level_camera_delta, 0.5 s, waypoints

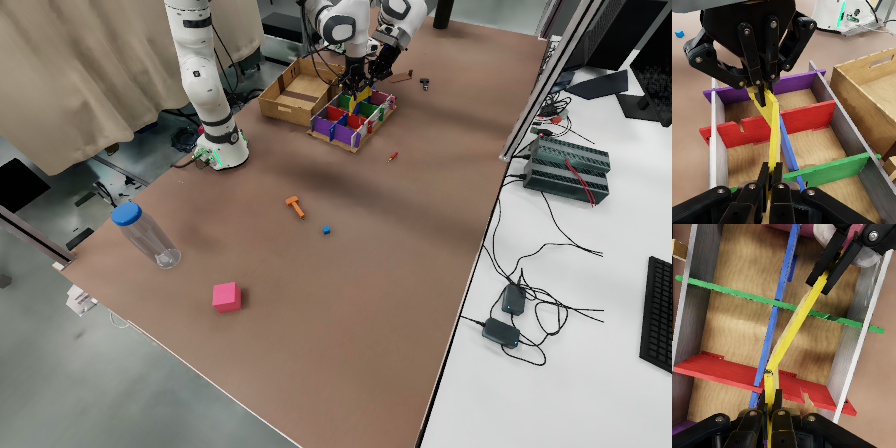R 59 713 1162, 0 100 0, 95 0 -30, 7. L 132 705 1250, -57 65 -51, -66 1 75, 6. Camera 858, -2 81 59, 100 2 0

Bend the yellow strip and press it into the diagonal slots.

R508503497500472500493 L512504482500528501494
